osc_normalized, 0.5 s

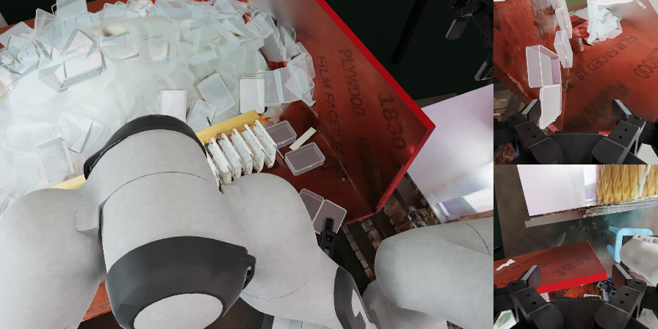R 287 -415 431, -1 1 -100, -100 -1 1, 85. L 181 -201 66, 87 -46 -16, 7 -19 98, 85. Camera -111 29 900, 50 -11 -86, -22 -98 0

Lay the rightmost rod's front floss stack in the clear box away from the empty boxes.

[0.000, 0.000, 0.000, 0.000, 0.000, 0.000, -1.00, 0.005, 0.001, 0.002, 0.000, 0.000, 0.000, -1.00]
